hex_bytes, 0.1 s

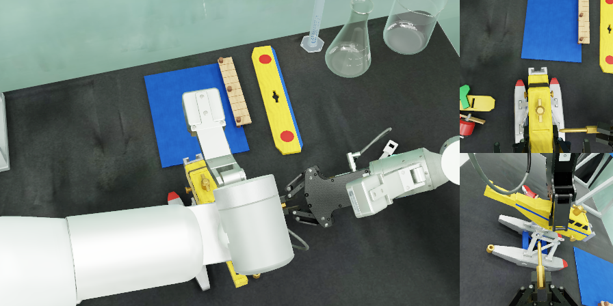R 76 744 370, -90 43 -6, -29 -50 81, 10. L -21 703 341, -17 87 47, 94 0 35, 30. Camera 821, 0 85 53, 100 0 0

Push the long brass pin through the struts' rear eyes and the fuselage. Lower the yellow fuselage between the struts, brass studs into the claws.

800800800800800800FFF7F87FD80E800800800FFF
